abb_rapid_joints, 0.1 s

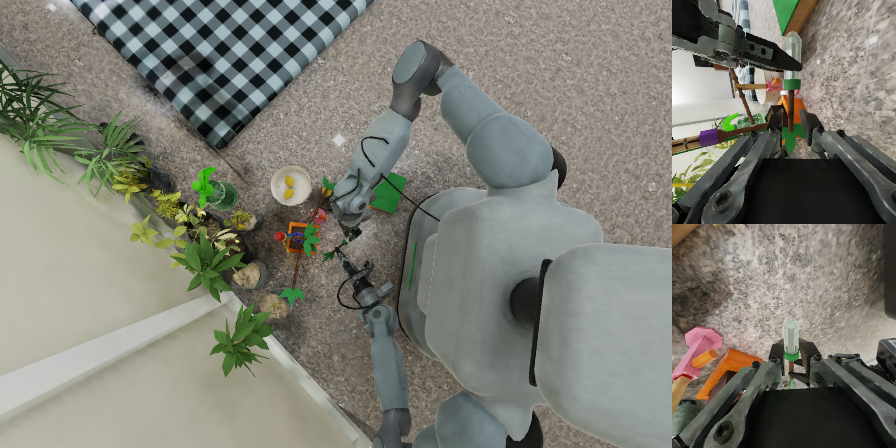R joints -25 42 -58 103 -108 45 -8, 252 -63 113, -6 40 -92, -72 61 32, 20. L joints 49 -46 58 -94 48 22 -13, 284 -14 114, 58 -64 -50, -39 32 -86, 23. Camera 286 -44 1251, 2 -6 -100, -99 -15 -1
T_ROB_R: MoveAbsJ [-24.6,42.0,-58.4,102.8,-108.0,45.2,-8.0], vmax, fine, tool0;
T_ROB_R: g_MoveTo 20.4;
T_ROB_L: MoveAbsJ [49.1,-45.7,58.0,-94.2,48.4,22.3,-12.9], vmax, fine, tool0;
T_ROB_L: g_MoveTo 23.4;

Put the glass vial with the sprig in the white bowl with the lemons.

T_ROB_R: g_MoveTo 0.0;
T_ROB_L: MoveAbsJ [49.2,-45.5,58.0,-94.4,48.5,22.4,-12.8], vmax, fine, tool0;
T_ROB_L: g_MoveTo 23.7;
